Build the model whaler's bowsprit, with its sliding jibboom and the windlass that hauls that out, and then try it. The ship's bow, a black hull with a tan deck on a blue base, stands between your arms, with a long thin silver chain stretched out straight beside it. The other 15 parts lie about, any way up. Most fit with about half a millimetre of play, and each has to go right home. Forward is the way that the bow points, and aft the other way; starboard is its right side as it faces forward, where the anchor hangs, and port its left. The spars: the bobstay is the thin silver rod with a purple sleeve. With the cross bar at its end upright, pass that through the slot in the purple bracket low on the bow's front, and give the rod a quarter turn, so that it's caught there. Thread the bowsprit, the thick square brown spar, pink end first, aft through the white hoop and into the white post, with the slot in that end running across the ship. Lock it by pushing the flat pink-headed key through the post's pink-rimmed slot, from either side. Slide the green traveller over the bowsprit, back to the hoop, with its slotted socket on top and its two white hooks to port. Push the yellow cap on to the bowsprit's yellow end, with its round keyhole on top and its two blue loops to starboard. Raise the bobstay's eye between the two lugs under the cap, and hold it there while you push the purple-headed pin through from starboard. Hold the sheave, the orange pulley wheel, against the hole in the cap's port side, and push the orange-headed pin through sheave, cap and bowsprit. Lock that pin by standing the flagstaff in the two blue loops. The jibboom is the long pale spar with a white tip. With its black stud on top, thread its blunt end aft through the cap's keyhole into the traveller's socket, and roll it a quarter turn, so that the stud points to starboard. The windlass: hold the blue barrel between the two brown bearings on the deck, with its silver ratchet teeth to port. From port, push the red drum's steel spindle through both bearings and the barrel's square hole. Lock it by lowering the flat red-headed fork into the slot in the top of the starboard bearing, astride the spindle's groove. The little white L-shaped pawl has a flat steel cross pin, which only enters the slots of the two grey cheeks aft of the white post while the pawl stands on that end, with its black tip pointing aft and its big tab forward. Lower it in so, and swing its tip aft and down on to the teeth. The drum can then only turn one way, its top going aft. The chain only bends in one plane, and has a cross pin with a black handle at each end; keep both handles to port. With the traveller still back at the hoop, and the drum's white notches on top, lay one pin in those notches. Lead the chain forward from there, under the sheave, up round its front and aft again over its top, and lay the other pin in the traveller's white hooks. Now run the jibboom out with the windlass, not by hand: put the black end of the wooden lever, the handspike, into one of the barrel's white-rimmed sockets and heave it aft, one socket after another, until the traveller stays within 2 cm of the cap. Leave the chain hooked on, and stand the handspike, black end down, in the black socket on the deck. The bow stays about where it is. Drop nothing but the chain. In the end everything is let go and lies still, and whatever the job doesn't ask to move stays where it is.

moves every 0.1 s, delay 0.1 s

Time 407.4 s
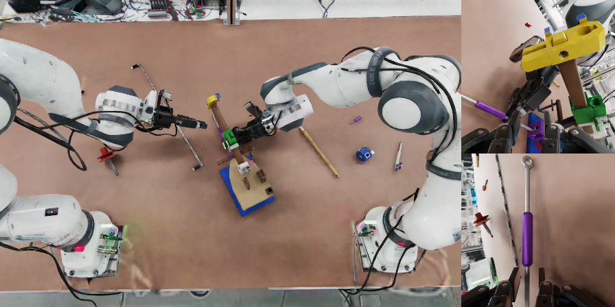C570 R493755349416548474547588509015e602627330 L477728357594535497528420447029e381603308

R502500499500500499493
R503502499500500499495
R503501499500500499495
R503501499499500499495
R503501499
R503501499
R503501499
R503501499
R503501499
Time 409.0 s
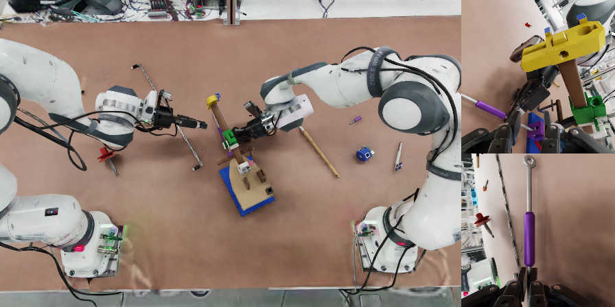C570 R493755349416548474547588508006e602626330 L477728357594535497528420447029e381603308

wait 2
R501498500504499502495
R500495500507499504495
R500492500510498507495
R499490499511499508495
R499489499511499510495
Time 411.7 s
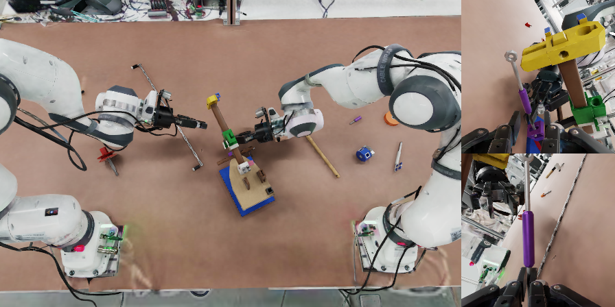C570 R494744347405525482511582556006e606623330 L477728357594535497528420447029e381603308

R497494502502503504495
R496495502502502503495
R496495502
R496496502
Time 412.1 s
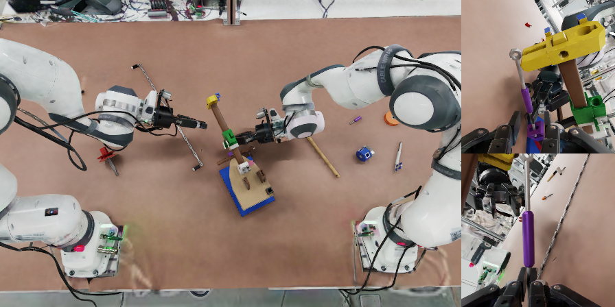C570 R494743347404523484510581557006e607623330 L477728357594535497528420447029e381603308

R496496502
R496496502
R496497502
R496497502
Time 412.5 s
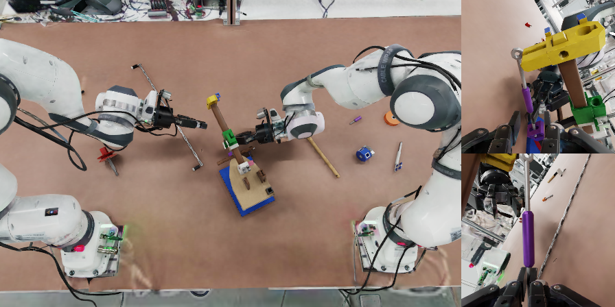C570 R494743347404523485510581558006e607623330 L477728357594535497528420447029e381603308

R496497502
R496497501
R496498501
R496498501
R496498501
R496498501
R496498501
R497499501
R497499501
R498500500
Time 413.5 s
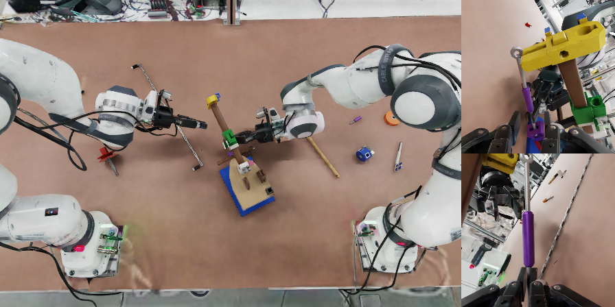C570 R494742347404522485510581558006e607623330 L477728357594535497528420447029e381603308

hold
hold
R500502499
R501504499
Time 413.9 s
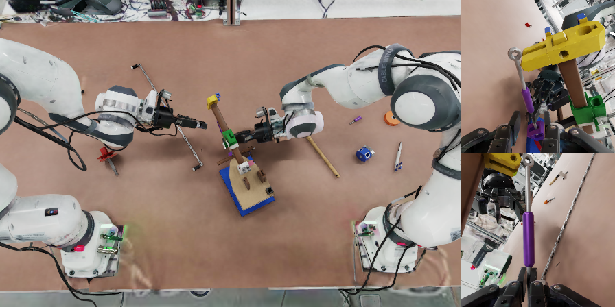C570 R493741347403521485509581558006e607623330 L477728357594535497528420447029e381603308

R501504499
R501504499
R502504499
R502504499501500499495
R502504499502501499495
R502504498504501499495
R503503498505501500495
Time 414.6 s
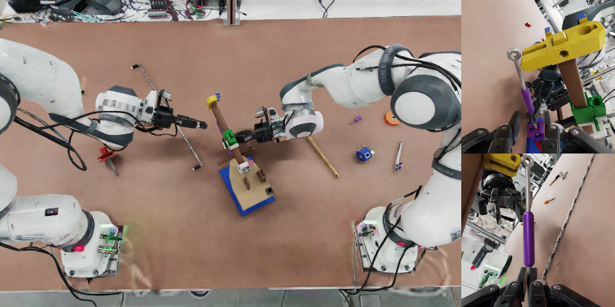C570 R492741347403521486509581558006e607623330 L477728357594535497528420447029e381603308

R503502497505500500495
R504502497505499500495
R503502497504499500495
R503502497504499499495
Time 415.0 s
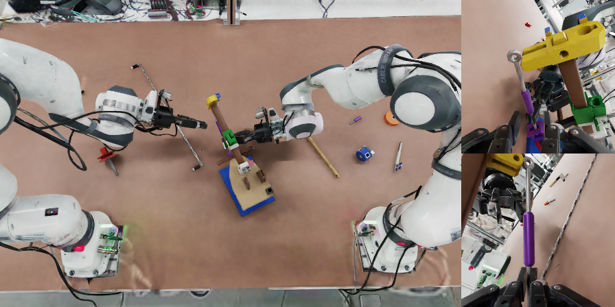C570 R492741347403521486509579560006e607623330 L477728357594535497528420447029e381603308

R503502497503498499495
R503502497503498499495
R503502497503498499495
R503501497503497498495
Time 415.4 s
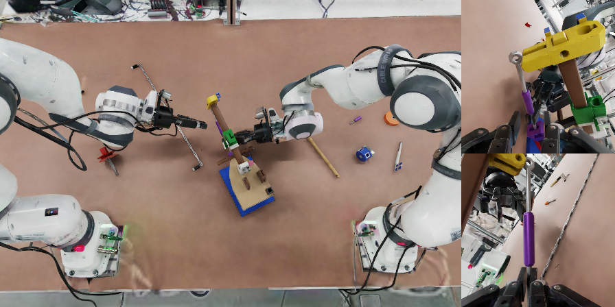C570 R492741347403521486509578561006e606623330 L477728357594535497528420447029e381603308

R502501497503497498495
R502500497502497499495
R502498498502498499495
R502497499502499500495
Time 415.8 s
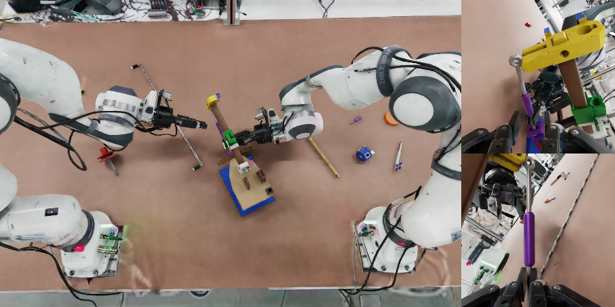C570 R493742347404523485509577563006e606623329 L477728357594535497528420447029e381603308

R502496499503499501495
R502496499503500501495
R502496499
R502496499
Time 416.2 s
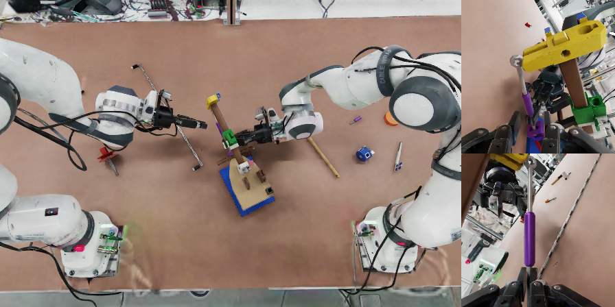C570 R493742347404523485508576564006e606623329 L477728357594535497528420447029e381603308

R502496499
R502496499
R502496499
R502496500
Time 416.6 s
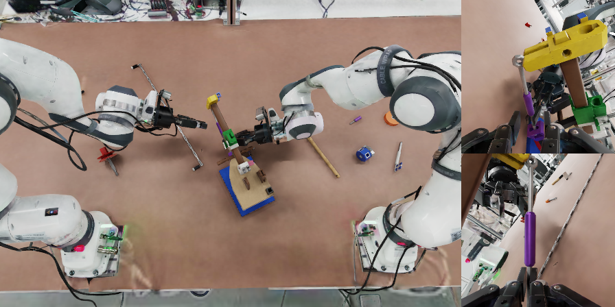C570 R493742346404523485508575566006e606622329 L477728357594535497528420447029e381603308

R501497501
R500499502
hold
hold
hold
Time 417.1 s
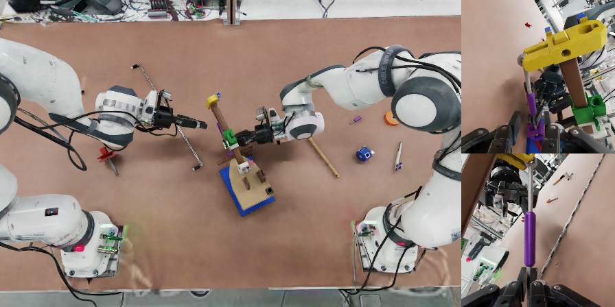C570 R493741346404523485508575566006e606622329 L477728357594535497528420447029e381603308

hold
hold
hold
hold
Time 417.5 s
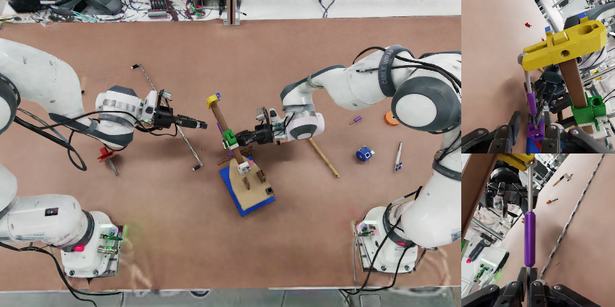C570 R493741346404522486508575565006e606622329 L477728357594535497528420447029e381604308

hold
L512506499498499500500
L523511499496498500500
L528514499495497501500
L530515501495496501500
L527513503496496501500
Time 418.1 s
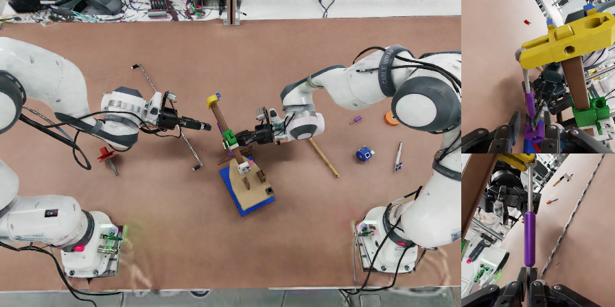C570 R493741346404522486508575565006e606622329 L482730355594534496528418449029e382606311

L523510504497496501500
L515506505498496501500
L513504504499496501500
L512503504500496501500
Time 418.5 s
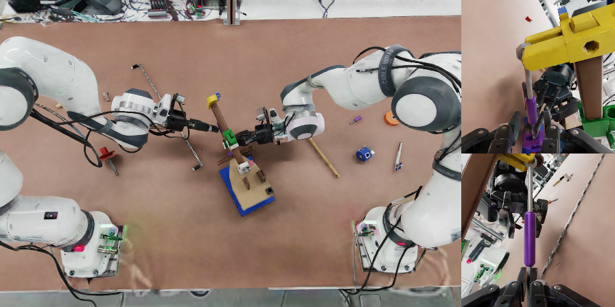C570 R493741346404522486508575565006e606622329 L487733355594534495528417452029e385609315

L512503503500496501500
L510502502500497501500
L510503502500497501500
L510503502501497501500
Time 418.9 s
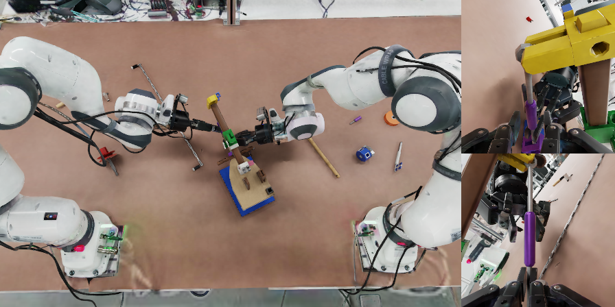C570 R493741346403522486508575565006e606622329 L490734356594534496528417453029e386610316

L510503503501497501500
L510503502501497501500
L508502503501497501500
L505502503501497501500
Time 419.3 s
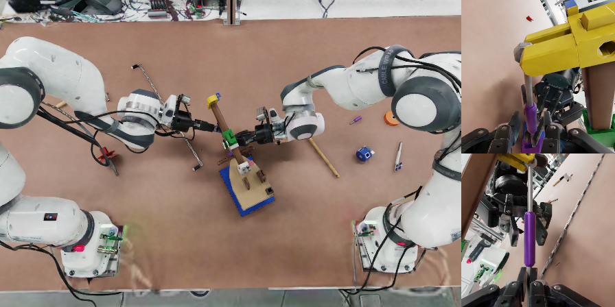C570 R493741346403522486508575565006e606622329 L492734356594534496528416453029e386611317

L504501503501497501500
L503501503501497501500
L503500502501497501500
L502500501
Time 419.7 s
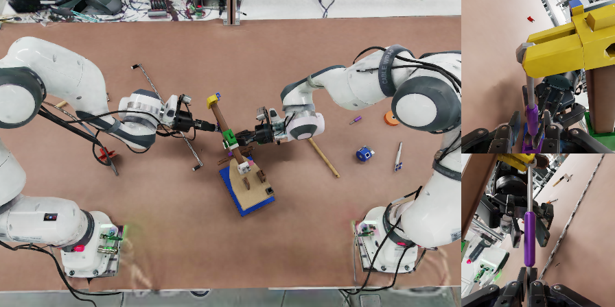C570 R493741346403522486508575565006e607622329 L493735356594535497530416454029e387611318

hold
hold
hold
hold
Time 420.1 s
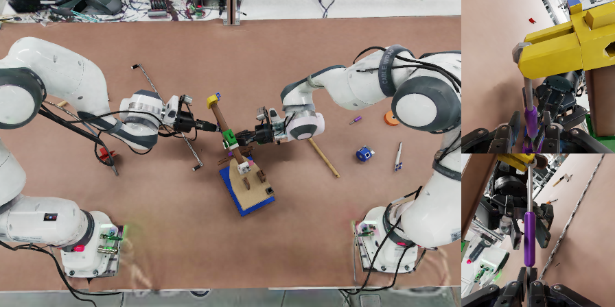C570 R493741346403522486508575565006e607622329 L493735356594535498530417453029e387611318

hold
hold
hold
L499499500500500499472
L499499500500500499472
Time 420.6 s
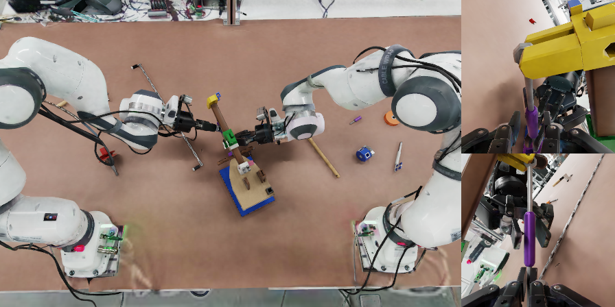C570 R493741346403522486508575565006e607622329 L493735356594535498531417453028e387611318

L500499499500500499474
L500500499500500500488
L500500498500500500488
L500500498500500500488
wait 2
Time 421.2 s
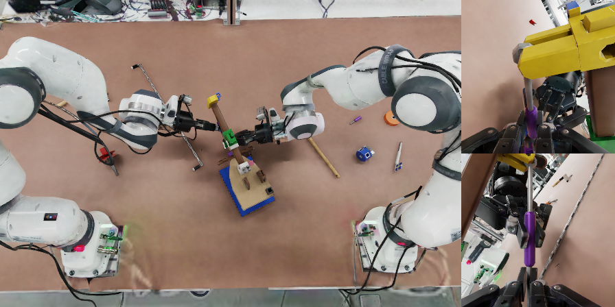C570 R493741347403522486508575565006e607622329 L493735357594535499531417453013e387611318

hold
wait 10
R500500499500500501514
R500500499500500501512
R501500500500500501512
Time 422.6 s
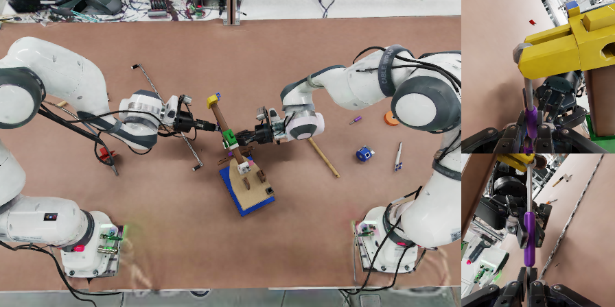C570 R493741347403522486508576565011e607622329 L493735356594535499531417453013e387611318

hold
R499501496
R499501495
R499500495
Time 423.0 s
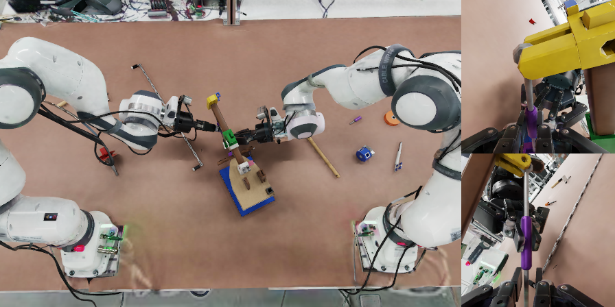C570 R493741347403522487508576565017e607622329 L493735356594535499530417453013e387611318

R499499496
R499499496
R499499497
R500499498
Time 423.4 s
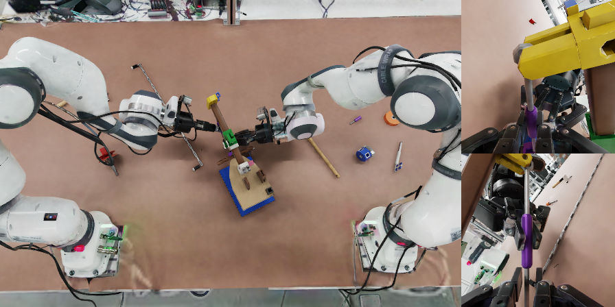C570 R493741347403521486507576565017e607622330 L493735356594535499530417453013e387611318

R500499498
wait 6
R512497501
R523495503
R534492504501499499500
R542489504502498499500
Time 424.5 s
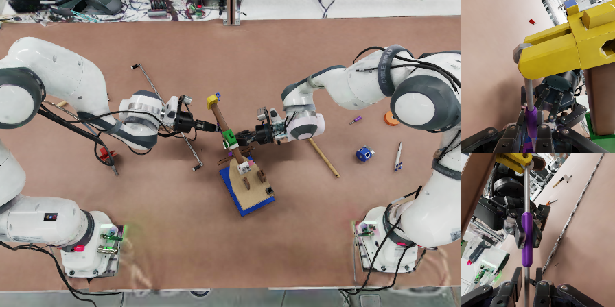C570 R495742347403521486507576565017e608622329 L493735356594535499530417453013e387611318

R546485505504497499500
R548483505505496499500
R549481505506495499500
R550480505507494498500
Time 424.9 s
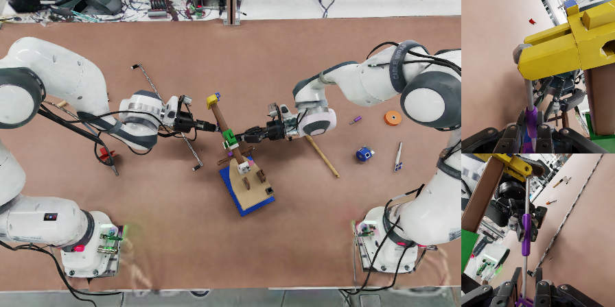C570 R505740350404522484505573568017e612619329 L493735356594535499530417453013e387611318

R552480506508493498500
R553479507508493498500
R547481506507494498500
R547482506507494498524
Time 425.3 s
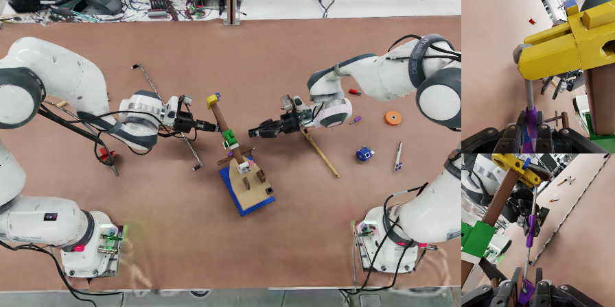C570 R520736354405524479501567575017e619613326 L493735356594535499530417453013e387611318

R548483505507493498524
R550483506508493498523
R540485505506495498510
R541486505507495498500
